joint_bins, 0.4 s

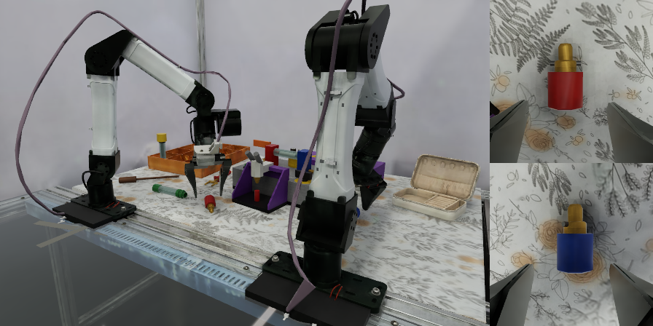R joints -1 92 53 -40 -21 -58, 293 -277 41, 21 36 -91, 86 -51 -1, 63. L joints -47 96 59 -52 27 89, 165 74 46, -29 -30 -91, -71 71 -1, 65. Camera -482 -471 350, 81 53 -26, 55 -84 -1

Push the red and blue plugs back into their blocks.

128 132 123 137 128 128 172 128 131 123 136 128 128 173
